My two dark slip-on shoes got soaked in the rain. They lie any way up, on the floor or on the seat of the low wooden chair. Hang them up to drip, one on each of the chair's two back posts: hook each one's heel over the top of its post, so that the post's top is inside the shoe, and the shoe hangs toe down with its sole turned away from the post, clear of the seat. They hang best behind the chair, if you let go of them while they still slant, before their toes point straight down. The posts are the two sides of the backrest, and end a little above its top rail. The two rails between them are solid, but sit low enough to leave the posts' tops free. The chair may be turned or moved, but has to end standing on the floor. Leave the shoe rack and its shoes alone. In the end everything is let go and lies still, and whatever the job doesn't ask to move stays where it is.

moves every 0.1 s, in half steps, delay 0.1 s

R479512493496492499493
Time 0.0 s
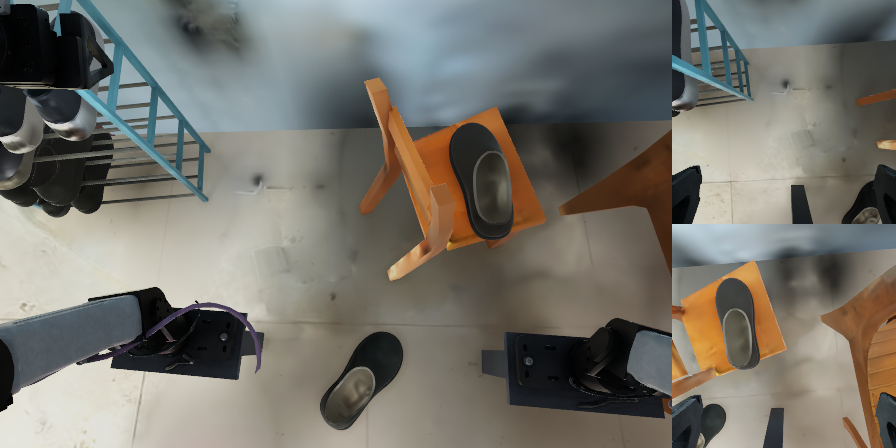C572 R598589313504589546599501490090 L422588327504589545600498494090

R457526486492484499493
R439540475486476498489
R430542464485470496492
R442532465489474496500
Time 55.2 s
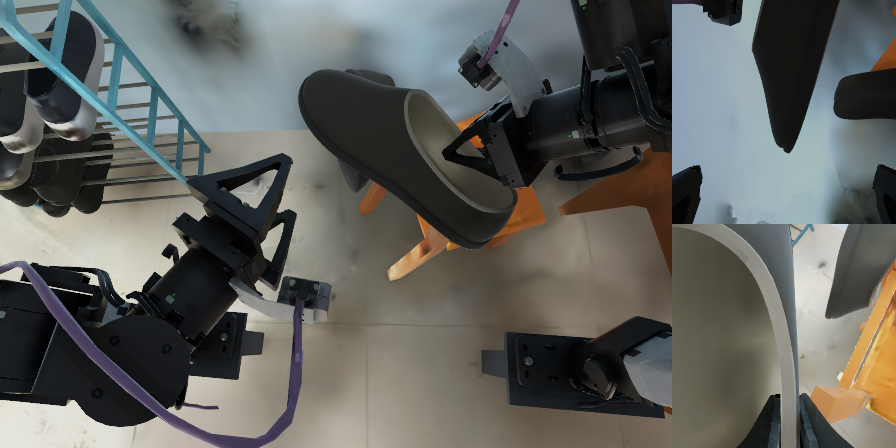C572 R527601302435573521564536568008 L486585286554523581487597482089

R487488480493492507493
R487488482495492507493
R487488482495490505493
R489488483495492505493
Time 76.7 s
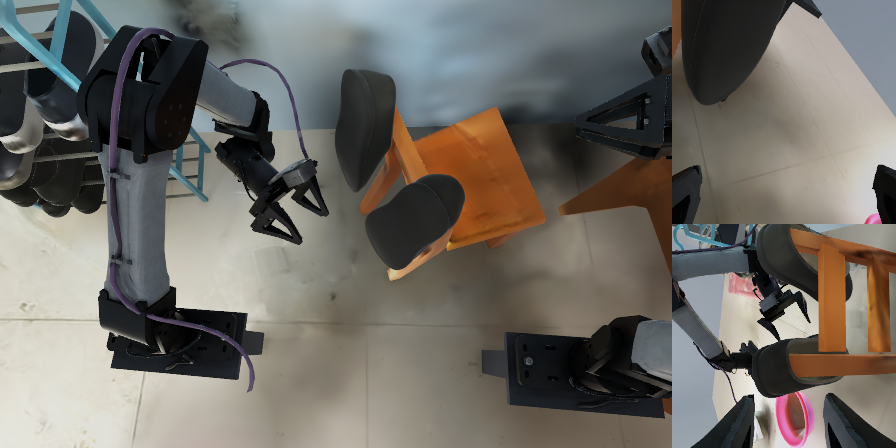C572 R566604311413544523548586518035 L482662299569527433460438432089

hold
hold
hold
hold
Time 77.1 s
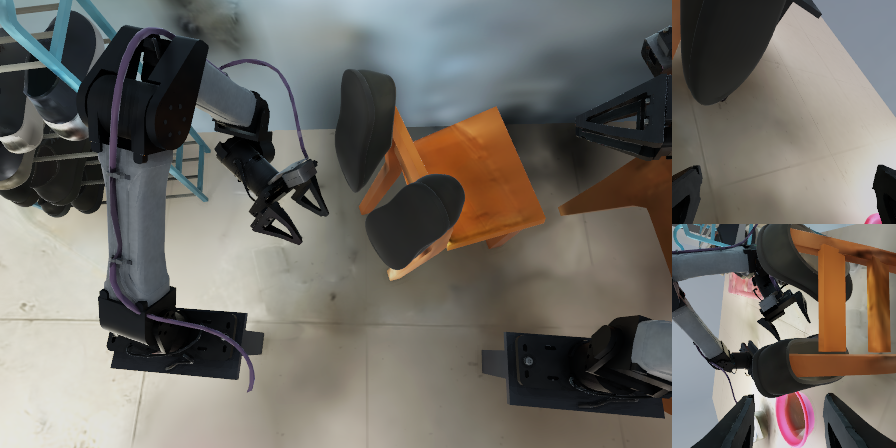C572 R566604311413544523548586518035 L482662299569527433460438432089

done
